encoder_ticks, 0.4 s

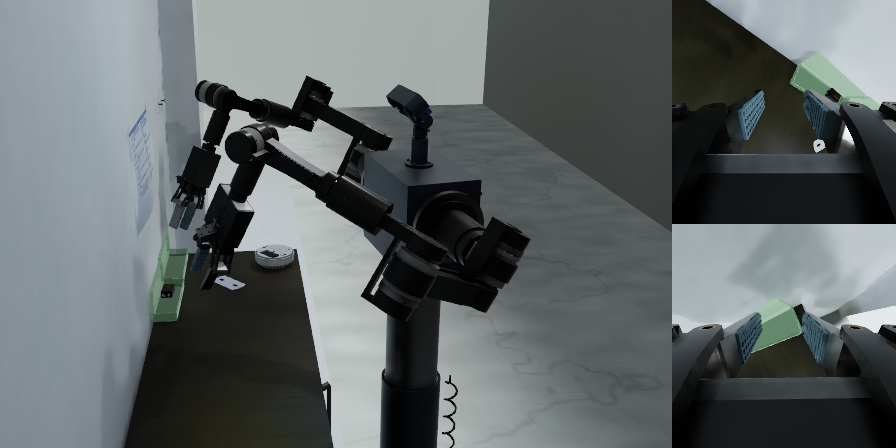R joints 26 43 -81 97 85 74, 602 -275 92, 43 15 -89, -52 -77 -38, 47. L joints -30 62 -66 72 -87 120, 596 154 127, 35 -28 -89, 24 -89 38, 47. Torso joints 324. Base. Head 0 40. Camera 750 1683 793, -26 -90 -34, -96 28 0
2344,2542,1123,3157,3018,2885,47,1706,2753,1298,2868,1063,3415,47,324,0,0,2048,2048,2502

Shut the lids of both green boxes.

2342,2543,1123,3154,3018,2892,49,1708,2760,1310,2867,1063,3418,49,324,0,0,2048,2048,2501
